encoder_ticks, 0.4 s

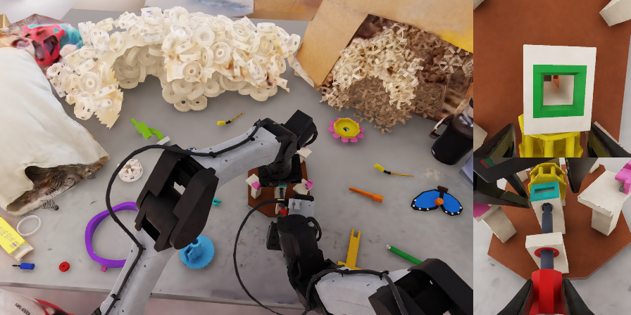R joints 35 85 18 35 21 23, 315 -77 59, 85 18 -49, 11 -98 -16, 20. L joints -36 131 109 -51 -4 -45, 423 -63 58, 29 -12 -95, 14 -98 16, 52. Camera -66 -12 752, 62 8 -78, 13 -99 0
2452,3014,2252,2451,2283,2313,20,1637,3535,3293,1466,2002,1537,52

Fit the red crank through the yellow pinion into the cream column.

2446,3020,2260,2454,2276,2313,0,1637,3535,3298,1466,2002,1537,53
